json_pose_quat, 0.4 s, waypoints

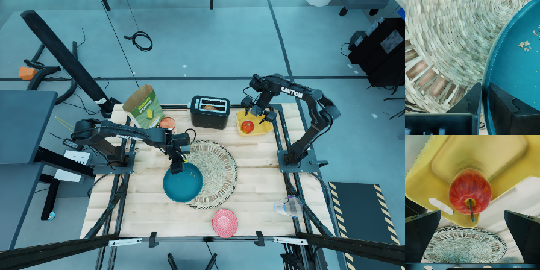R 211 -261 127, -23 19 -95, -64 -76 1, 80. L -23 129 88, -25 -29 -92, -94 -14 30, 6. Camera -264 18 933, 42 0 -91, -1 -100 -1
{"right": {"position": [0.211, -0.261, 0.127], "rotation": [0.050, -0.928, 0.340, 0.144], "gripper": 0.080}, "left": {"position": [-0.023, 0.129, 0.088], "rotation": [0.194, 0.756, -0.625, -0.002], "gripper": 0.006}}

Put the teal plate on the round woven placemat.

{"left": {"position": [0.019, 0.061, 0.089], "rotation": [0.191, 0.759, -0.622, 0.002], "gripper": 0.000}}
